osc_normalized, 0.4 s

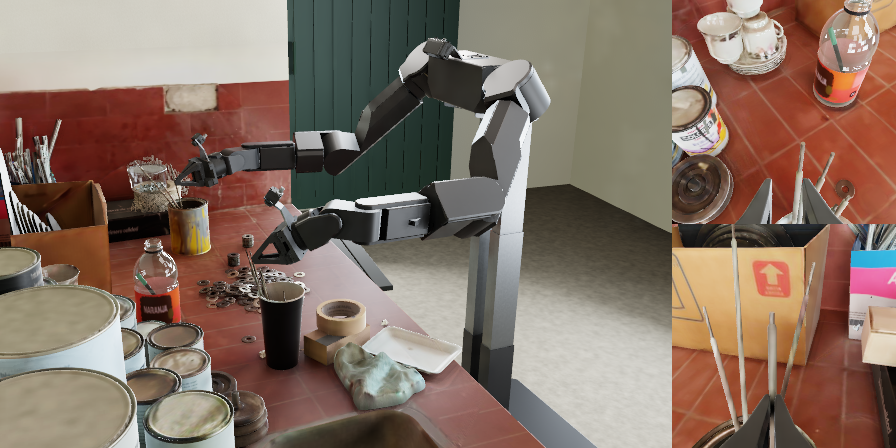R 802 -341 194, 95 26 -20, 25 -97 -6, 3. L 778 348 235, 73 -46 -51, -55 -84 -4, 16. Base. Camera 1147 1648 792, -35 -87 -34, -93 38 0

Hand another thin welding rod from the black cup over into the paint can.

[0.004, 0.065, -0.026, -0.002, 0.010, 0.025, 1.00, 0.011, -0.014, 0.020, 0.001, -0.006, -0.008, 0.68, 0.000, 0.000, 0.000]
